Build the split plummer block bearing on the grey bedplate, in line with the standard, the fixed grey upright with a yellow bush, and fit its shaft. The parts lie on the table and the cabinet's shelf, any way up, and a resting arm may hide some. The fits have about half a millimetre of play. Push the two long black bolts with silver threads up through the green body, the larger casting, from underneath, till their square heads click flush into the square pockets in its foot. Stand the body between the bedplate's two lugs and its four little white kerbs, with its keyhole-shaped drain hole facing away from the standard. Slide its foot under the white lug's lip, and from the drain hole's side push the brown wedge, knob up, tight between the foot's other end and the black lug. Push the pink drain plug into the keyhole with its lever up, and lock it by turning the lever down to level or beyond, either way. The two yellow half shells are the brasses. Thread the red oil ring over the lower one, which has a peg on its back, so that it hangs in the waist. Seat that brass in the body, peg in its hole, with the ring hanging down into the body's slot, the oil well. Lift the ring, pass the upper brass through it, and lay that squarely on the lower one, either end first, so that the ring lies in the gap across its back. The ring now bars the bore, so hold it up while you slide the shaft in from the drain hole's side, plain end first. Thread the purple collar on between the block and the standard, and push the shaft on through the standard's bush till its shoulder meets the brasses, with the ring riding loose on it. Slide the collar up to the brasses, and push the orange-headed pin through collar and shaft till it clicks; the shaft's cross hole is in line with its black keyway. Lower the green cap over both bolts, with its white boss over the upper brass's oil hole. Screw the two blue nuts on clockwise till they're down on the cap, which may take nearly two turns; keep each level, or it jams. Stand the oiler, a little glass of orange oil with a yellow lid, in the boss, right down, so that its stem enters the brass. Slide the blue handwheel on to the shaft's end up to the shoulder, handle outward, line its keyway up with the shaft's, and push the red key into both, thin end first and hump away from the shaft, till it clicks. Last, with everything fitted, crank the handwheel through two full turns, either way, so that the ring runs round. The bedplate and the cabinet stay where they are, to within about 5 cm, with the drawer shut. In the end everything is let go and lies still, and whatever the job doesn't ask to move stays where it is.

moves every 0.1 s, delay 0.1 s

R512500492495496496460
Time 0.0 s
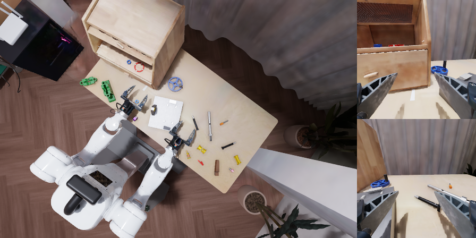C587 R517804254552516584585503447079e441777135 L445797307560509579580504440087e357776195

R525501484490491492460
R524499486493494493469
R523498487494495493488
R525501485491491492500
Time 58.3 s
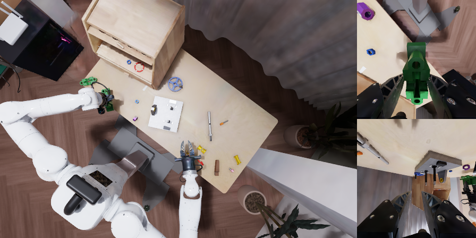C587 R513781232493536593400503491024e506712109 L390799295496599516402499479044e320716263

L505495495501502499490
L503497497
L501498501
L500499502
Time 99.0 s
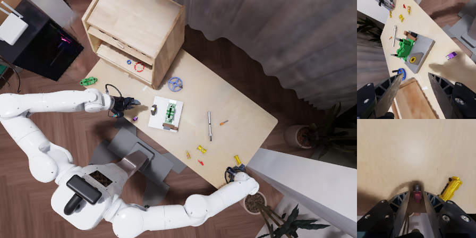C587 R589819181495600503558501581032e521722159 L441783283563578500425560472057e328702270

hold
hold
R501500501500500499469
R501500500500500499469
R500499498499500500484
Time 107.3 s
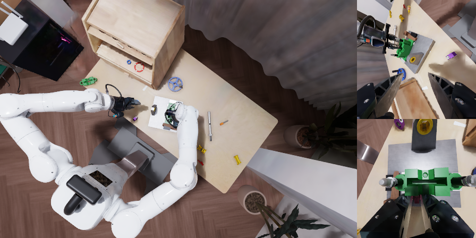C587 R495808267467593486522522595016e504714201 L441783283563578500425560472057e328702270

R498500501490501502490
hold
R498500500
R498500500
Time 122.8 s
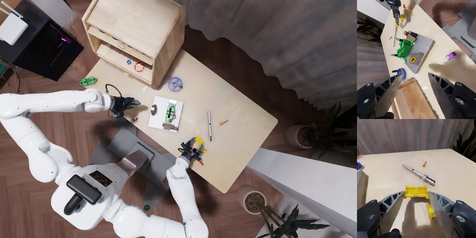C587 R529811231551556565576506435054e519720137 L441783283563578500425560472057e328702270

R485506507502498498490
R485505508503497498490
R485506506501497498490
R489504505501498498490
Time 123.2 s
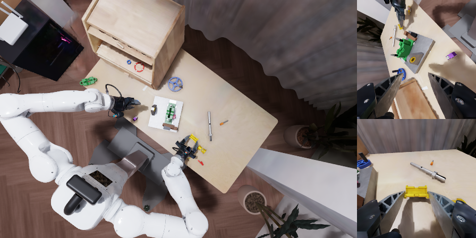C587 R524813234551553568578505438054e519723141 L441783283563578500425560472057e328702270

R491503505
R494503503501499499490
R494501504
R494502503501499499490
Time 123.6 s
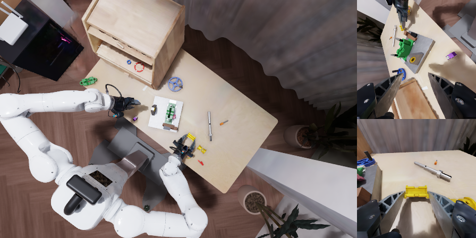C587 R520815235550551570579505439054e519726144 L441783283563578500425560472057e328702270

R494501504502498498490
R495502503
R497501502
hold
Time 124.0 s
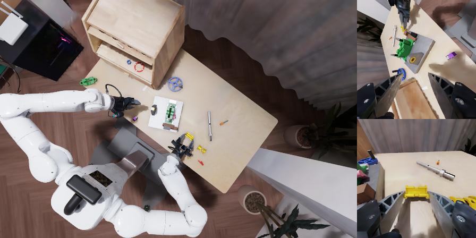C587 R519816236550550571580505441054e519727146 L441783283563578500425560472057e328702270

hold
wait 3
R501503500
R501506500501499501490
R500506500
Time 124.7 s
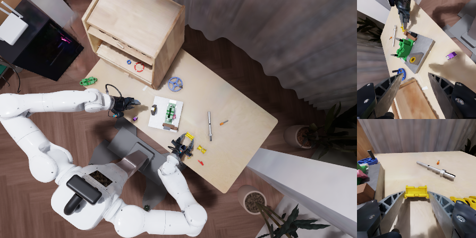C587 R519816237549549572581506441054e519728146 L441783283563578500425560472057e328702270

R500505499
R499505499
R499503499
R500502499
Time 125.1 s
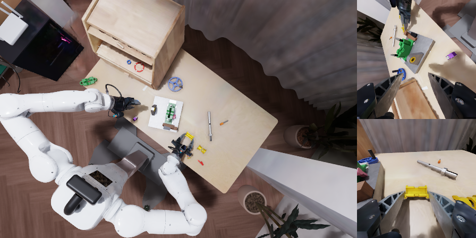C587 R519818236549549572581506441054e519728146 L441783283563578500425560472057e328702270

hold
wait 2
R499501500500500500514
R499501500500500500510
R500500500500500500507
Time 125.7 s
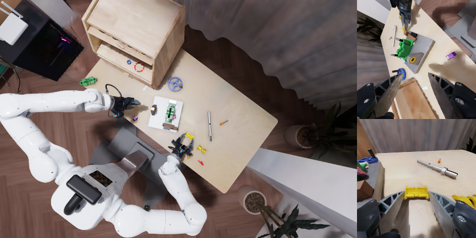C587 R519818237549549572581506441064e519728146 L441783283563578500425560472057e328702270

hold
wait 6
R495495491
R489489483
R491489484497493500500
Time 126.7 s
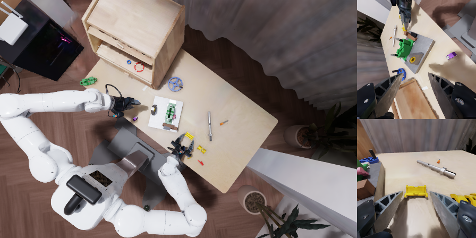C587 R516815232547550573582505443064e519725142 L441783283563578500425560472057e328702270

R495490490495486499500
R504491495495485498500
R506494499495484499500
R509494501495484498500
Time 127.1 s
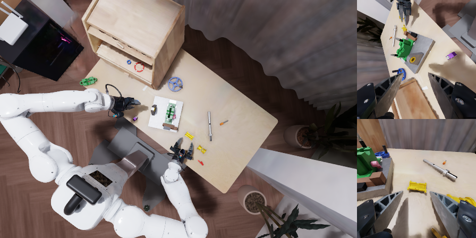C587 R516813231529555578594500465064e518719132 L441783283563578500425560472057e328702270

R511495500495484497500
R511495501495484498500
R512495500495484498500
R511494502495484497500
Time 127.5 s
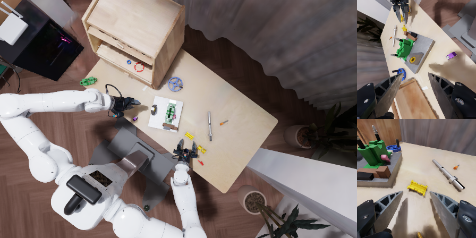C587 R518812230512561578599497487064e517715127 L441783283563578500425560472057e328702270

R512495502495484497500
R511494502495483498500
R512495501495484497500
R512494503495484497500
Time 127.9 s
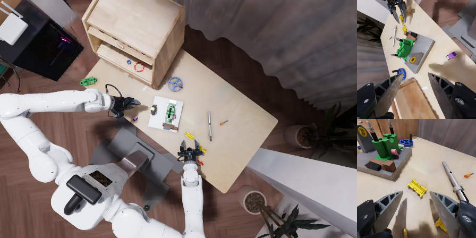C587 R521811230494567574599494513064e516713126 L441783283563578500425560472057e328702270

R511495503495483498500
R511494504495483498500
R511495502494484497500
R510495503495484497500
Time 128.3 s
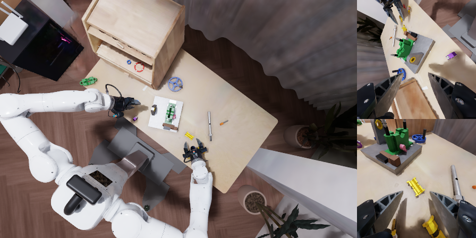C587 R524810230476575562591494542064e518712131 L441783283563578500425560472057e328702270

R510495503495483498500
R510495503495483498500
R511495504495484497500
R510496503495484497500
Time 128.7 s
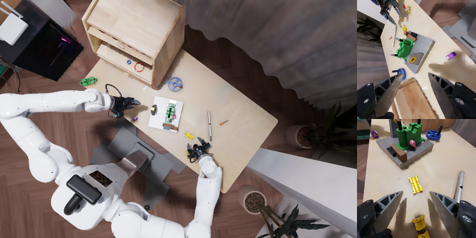C587 R526809230464580548577497564064e521711140 L441783283563578500425560472057e328702270

R509496503495484498500
R507497502497490499500
R507497502497490498500
R507498500495486498500
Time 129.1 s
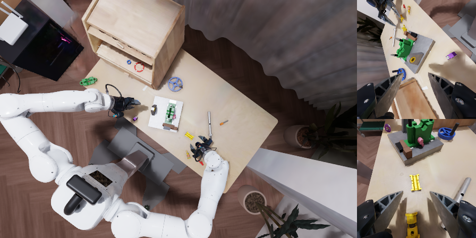C587 R529808230457583535563500577064e522710148 L441783283563578500425560472057e328702270

R505497503497490498500
R504499502499497499500
hold
hold
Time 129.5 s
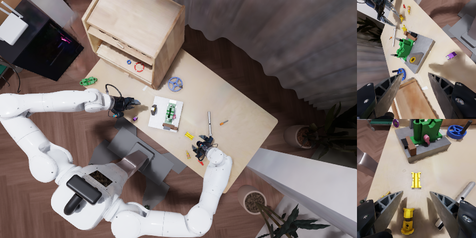C587 R530807230456584531559501581064e522710152 L441783283563578500425560472057e328702270

hold
hold
R494508504500500500485
R491515506500500500485
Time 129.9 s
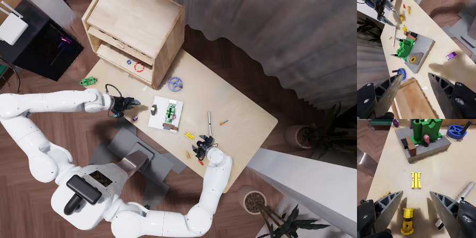C587 R530808231456584531559501581057e522710153 L441783283563578500425560472057e328702270

R490516505500500500493
R493513504
R495510503
R496509503
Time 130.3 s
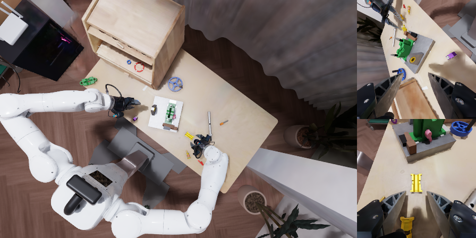C587 R526814233456584531559501581049e522712155 L441783283563578500425560472057e328702270

R497507503
R497506502
R497506502
R497507502
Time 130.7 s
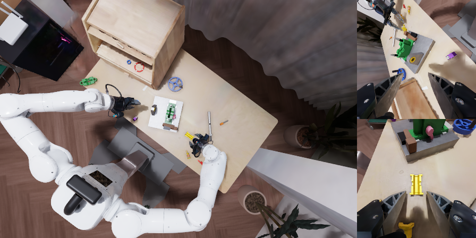C587 R525817234456584531559501581049e522714157 L441783283563578500425560472057e328702270

R497506502
R499503501
hold
hold
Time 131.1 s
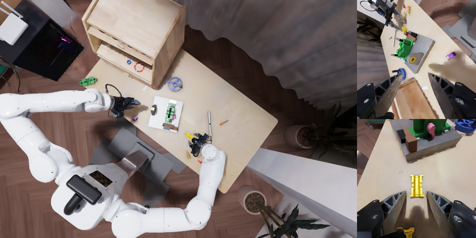C587 R524818234456584531559501581049e522714158 L441783283563578500425560472057e328702270

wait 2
R500500501500500500460
R500500500500500500460
R500500500500500500466
R500500500500500500466
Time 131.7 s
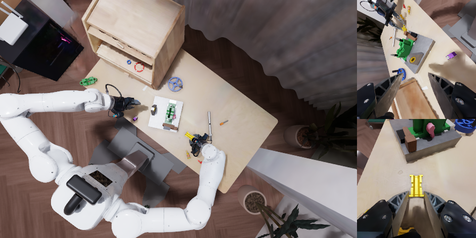C587 R524818234456584531559501581035e522714158 L441783283563578500425560472057e328702270

R500500500500500500466
hold
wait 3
R500489500 L500495515505504506514
R500479500 L501491529509508511514
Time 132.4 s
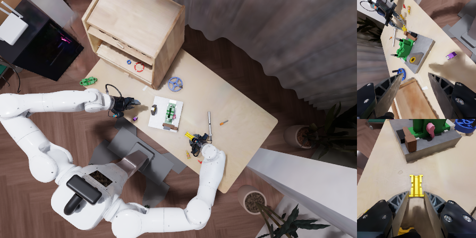C587 R524816234456585531559501581035e522713157 L440782287557582500420556477066e330701272

R501483501 L504490523507506505507
R495483511501497499490 L503492523507505506500
R490478519500494499490 L501492529509508510500
R492482518501495500490 L503491523507506506500
